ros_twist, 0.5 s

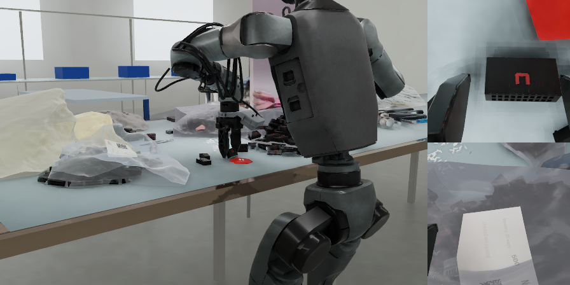R 243 -272 184, 73 33 -60, 40 -92 -2, 82. L 238 30 14, -2 1 -100, -35 94 1, 52. Camera -640 752 242, 78 -60 -18, -61 -79 0

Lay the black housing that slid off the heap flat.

right_twist: {linear: {x: 0.000, y: 0.000, z: 0.000}, angular: {x: 0.00, y: 0.00, z: 0.00}}
right_gripper: {position: 0.082}
left_twist: {linear: {x: -0.003, y: 0.002, z: 0.000}, angular: {x: 0.00, y: 0.00, z: -0.03}}
left_gripper: {position: 0.045}
